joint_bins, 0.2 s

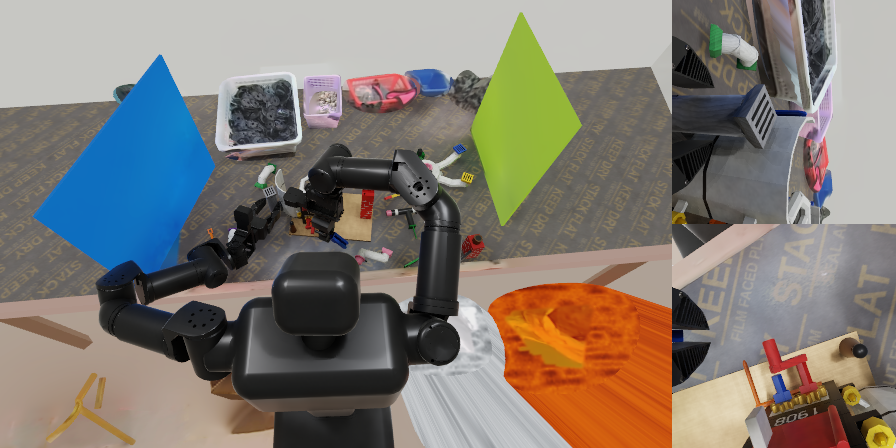R joints 64 -171 -66 -86 -130 73 -14, 394 -10 104, -1 0 -100, 89 -45 -1, 10. L joints -63 68 -99 -116 69 -15 32, 534 182 88, 90 -35 -26, -36 -93 1, 45. Camera -167 -34 1178, 49 0 -87, -3 -100 -1

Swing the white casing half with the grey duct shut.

128 128 128 128 128 128 128 0 128 124 129 132 129 128 127 123
